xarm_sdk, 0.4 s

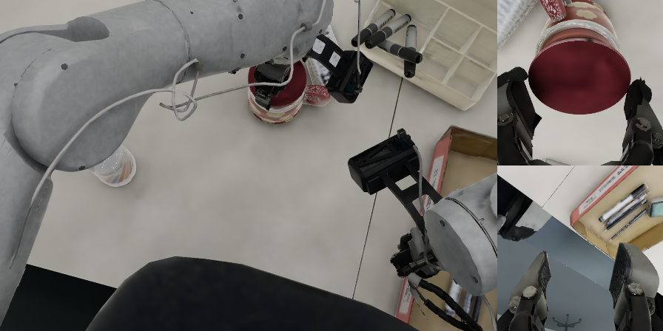R 283 -176 295, 0 -1 -100, 71 -71 0, 59. L 500 54 115, 0 0 -100, -98 17 0, 84. Camera 183 5 1018, 19 6 -98, 28 -96 0
right.set_servo_cartesian([283.4, -175.8, 295.3, 179.7, 0.3, 44.9])
right.set_gripper_position(415)
left.set_servo_cartesian([499.9, 53.6, 115.0, 179.9, 0.0, -100.0])
left.set_gripper_position(593)

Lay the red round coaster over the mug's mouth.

right.set_servo_cartesian([283.5, -175.7, 295.4, 179.7, 0.3, 44.9])
right.set_gripper_position(422)
left.set_servo_cartesian([500.5, 51.9, 104.4, 180.1, -0.2, -99.8])
left.set_gripper_position(512)
